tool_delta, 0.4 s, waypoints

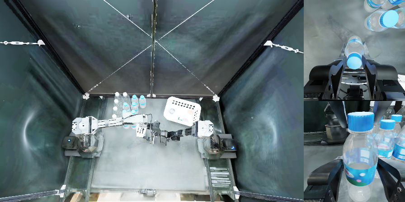R -61 1131 304, -99 1 14, 14 -1 99, 50. L -53 1058 303, -1 100 0, 14 0 99, 28. Camera 1252, 2 90 45, 100 -2 0

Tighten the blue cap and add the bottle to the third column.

R500501500500500500479 L497503498500499586488
